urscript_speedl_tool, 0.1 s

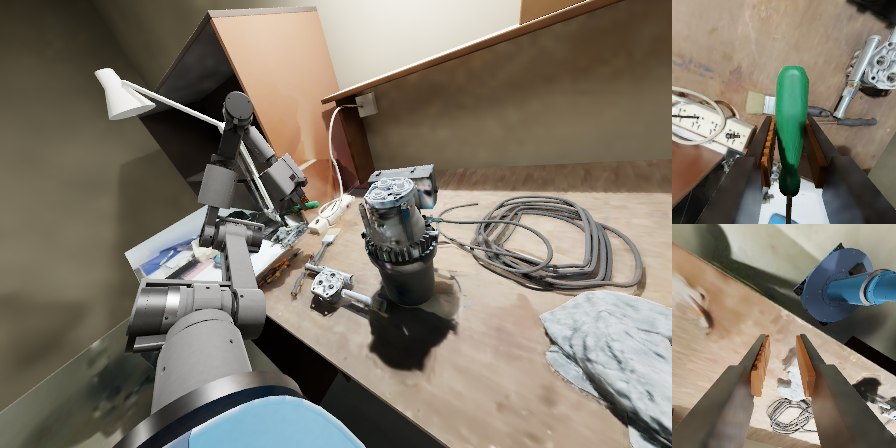R 311 199 -155, 0 100 0, -99 0 13, 20. L -188 263 606, 27 96 -6, -24 0 -97, 19. Base. Head 57 42. Camera 441, -17 50 85, 95 32 0

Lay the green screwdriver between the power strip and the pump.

speedl(in_tool([0.000, 0.000, 0.000, 0.00, 0.00, 0.00]), a=5) # right
rq_move(182) # right
speedl(in_tool([-0.002, -0.021, 0.012, 0.01, 0.03, -0.14]), a=5) # left
rq_move(255) # left
set_base([0.000, 0.000, 0.00])
set_head([0.00, 0.00])
